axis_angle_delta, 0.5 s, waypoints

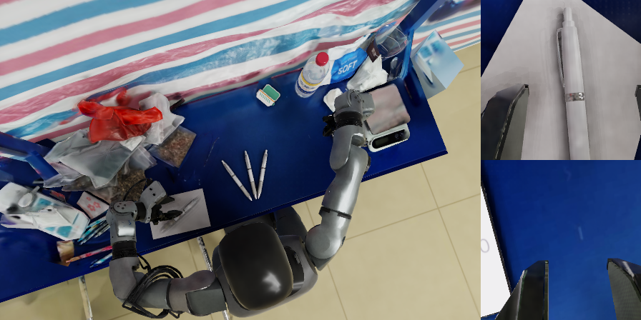R 244 -308 101, -11 29 -95, 27 93 25, 24. L 216 172 55, -18 -72 -67, -86 -21 46, 45. Camera 152 -1 1182, 11 -4 -99, -37 -93 0

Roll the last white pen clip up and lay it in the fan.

right position: 0.0 0.0 0.0; gripper: 2.5
left position: -0.3 0.7 -0.1; rotation: 0.85 0.49 -0.19 16.6; gripper: 4.4
